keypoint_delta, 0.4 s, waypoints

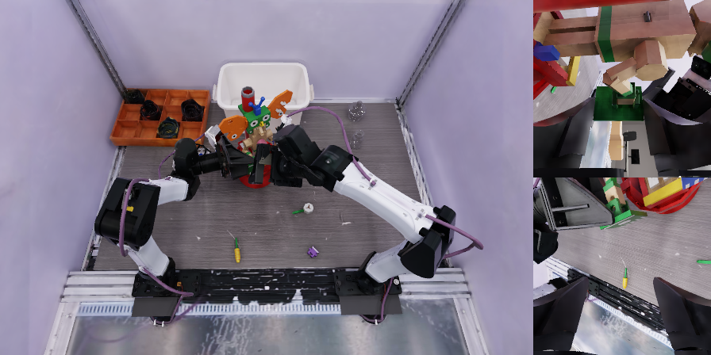R 1 722 406, -51 73 46, 85 49 19, 86. L -46 767 483, 96 3 29, 5 -100 -7, 62. Camera 968, 0 87 49, 100 0 0

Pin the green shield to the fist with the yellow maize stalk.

L498499504499518503499486500
